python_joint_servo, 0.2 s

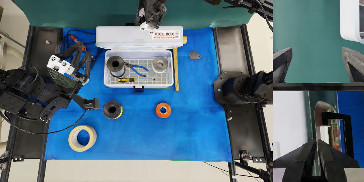R joints -26 11 -14 13 65 -25, 193 8 264, 4 51 -86, 100 -7 0, 0. L joints -30 -14 45 89 95 -29, 62 167 303, 90 -44 4, 5 2 -100, 61. Camera -139 10 680, 21 0 -98, 1 -100 0
right.servo_j([-0.454, 0.194, -0.239, 0.227, 1.126, -0.440])
right.gripper.move(0.000)
left.servo_j([-0.529, -0.238, 0.789, 1.561, 1.657, -0.511])
left.gripper.move(0.061)

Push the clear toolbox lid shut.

right.servo_j([-0.388, 0.158, -0.148, 0.209, 1.072, -0.394])
left.servo_j([-0.650, -0.341, 0.774, 1.466, 1.734, -0.434])
left.gripper.move(0.063)
